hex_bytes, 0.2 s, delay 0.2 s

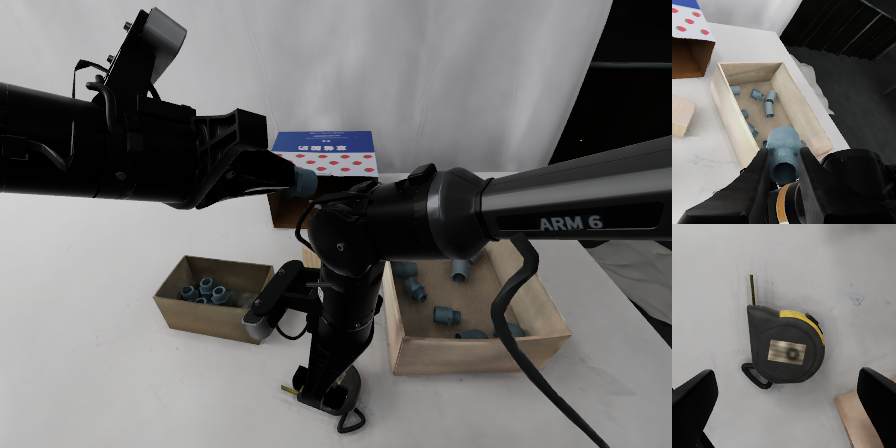R -2 398 221, -8 100 3, 39 0 92, 96. L -59 158 262, 69 47 54, 72 -53 -45, 18. Camera 482, -1 63 77, 100 1 0

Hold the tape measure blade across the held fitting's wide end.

7FC80A95C800800800094800800800800800800FFF
